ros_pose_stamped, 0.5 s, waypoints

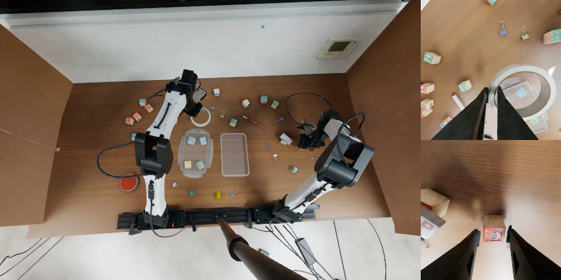R 306 -438 31, 0 1 -100, 1 -100 -1, 41. L 464 99 137, 21 -10 -97, -57 -82 -4, 12. Camera 15 41 918, 36 -2 -93, -5 -100 0
right_pose: {position: {x: 0.3061, y: -0.4379, z: 0.0310}, orientation: {x: -1.000, y: -0.005, z: 0.001, w: 0.005}}
right_gripper: {position: 0.0409}
left_pose: {position: {x: 0.4644, y: 0.0992, z: 0.1375}, orientation: {x: 0.946, y: -0.302, z: 0.118, w: 0.017}}
left_gripper: {position: 0.0123}

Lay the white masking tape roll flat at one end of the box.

right_pose: {position: {x: 0.3128, y: -0.4337, z: 0.0919}, orientation: {x: -0.998, y: -0.042, z: -0.036, w: -0.020}}
right_gripper: {position: 0.0403}
left_pose: {position: {x: 0.4092, y: 0.0454, z: 0.1489}, orientation: {x: 0.891, y: -0.442, z: 0.106, w: 0.017}}
left_gripper: {position: 0.0000}
